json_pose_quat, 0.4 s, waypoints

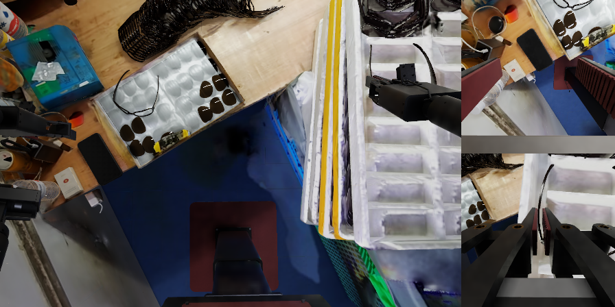R 457 -297 426, 48 3 -87, 6 -100 -1, 6. L 372 453 308, 0 -3 -100, -3 -100 3, 86. Camera 225 29 1141, 11 -1 -99, -2 -100 1
{"right": {"position": [0.457, -0.297, 0.426], "rotation": [0.011, -0.968, -0.027, -0.250], "gripper": 0.006}, "left": {"position": [0.372, 0.453, 0.308], "rotation": [0.016, 1.000, -0.015, 0.002], "gripper": 0.086}}

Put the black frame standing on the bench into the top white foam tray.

{"right": {"position": [0.454, -0.299, 0.419], "rotation": [0.007, -0.968, -0.032, -0.248], "gripper": 0.000}, "left": {"position": [0.372, 0.453, 0.307], "rotation": [0.015, 1.000, -0.016, 0.002]}}
